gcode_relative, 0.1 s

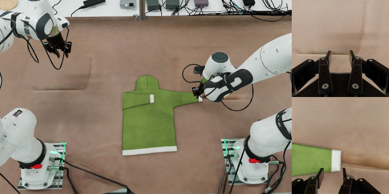R 311 -324 43, 0 -1 -100, 5 -100 1, 43. L 494 433 204, -3 2 -100, 0 -100 -2, 42. Camera -233 20 1125, 45 -2 -89, -3 -100 1

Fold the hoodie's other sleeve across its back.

T1 G91 G1 X0.0 Y0.0 Z0.0 A0.0 B0.0 C0.0 S42.8
T2 G91 G1 X0.9 Y2.6 Z0.1 A-0.1 B0.2 C-0.1 S42.1
